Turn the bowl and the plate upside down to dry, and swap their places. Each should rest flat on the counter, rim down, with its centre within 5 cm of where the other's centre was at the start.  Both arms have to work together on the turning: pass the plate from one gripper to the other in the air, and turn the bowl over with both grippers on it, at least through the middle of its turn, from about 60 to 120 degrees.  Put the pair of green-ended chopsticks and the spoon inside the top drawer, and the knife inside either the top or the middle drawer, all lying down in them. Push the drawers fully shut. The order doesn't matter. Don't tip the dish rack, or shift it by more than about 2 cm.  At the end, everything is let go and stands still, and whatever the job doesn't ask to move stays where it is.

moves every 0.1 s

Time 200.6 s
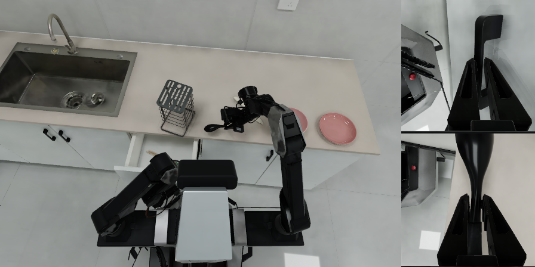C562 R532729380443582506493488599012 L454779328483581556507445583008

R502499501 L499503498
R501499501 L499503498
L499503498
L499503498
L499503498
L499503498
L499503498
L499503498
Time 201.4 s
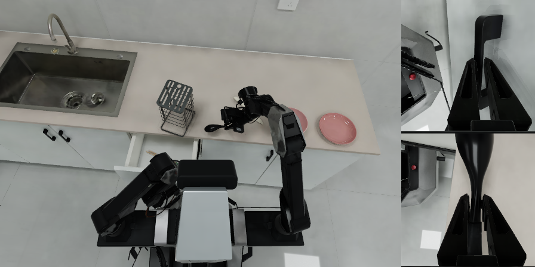C562 R533729380444582506494489599012 L454779328483581556507445583008

L499503498
L499503498
R489499491500501500490 L499503498
R478499481500502500490 L499503498
R469499472500501500490 L499503498
R479498480 L499503498
R480500482500500500490 L499503498
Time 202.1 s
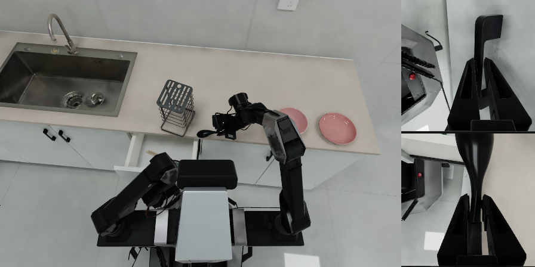C562 R524729372444583508498489599012 L454779328483581556507445583008

R476502482499503500490 L499503498
R468503475499502500490 L499503498
R478502482 L499503498
R479504485500501501490 L499503498
R475507485499504501490 L499503498
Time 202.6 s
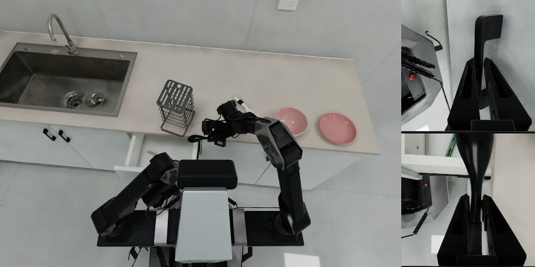C562 R513731365444582511505491599012 L454779328483581556507445583008

R467509479499503500490 L499503498
R478506485 L499503498
R478508487499502500490 L499503498
R474511488499505500490 L499503498
R466515481499504499490 L499503498
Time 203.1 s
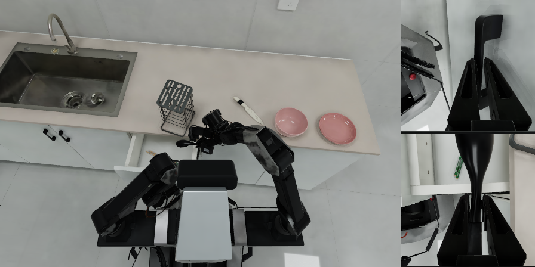C562 R500733358444582515514491599012 L454779328483581556507445583008

R478513485 L499503498
R478513487498501499490 L499503498
R473514490498505500490 L499503498
R465517486499505500490 L499503498
R464520488499504500490 L499503498
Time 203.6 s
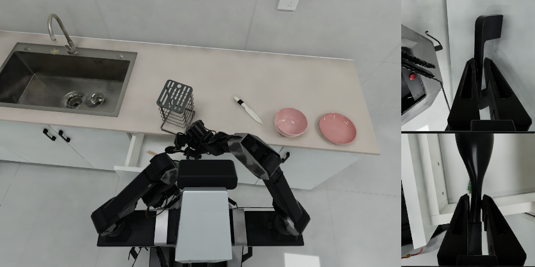C562 R487739352446582518522494597012 L454779328483581556507445583008

R465522495498503500490 L499503498
R469522499498503499490 L499503498
R472525504499504498490 L499503498
R473527509499504499490 L499503498
R475528509498503499490 L499503498
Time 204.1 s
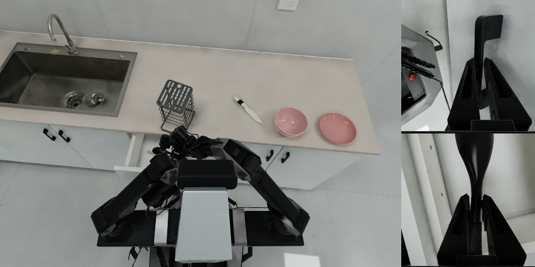C562 R472747354447582521530495595012 L454779328483581556507445583008

R481533511498502498490 L499503498
R483536512499502499490 L499503498
R487535510 L499503498
R493538508 L499503498
R497540508 L499503498
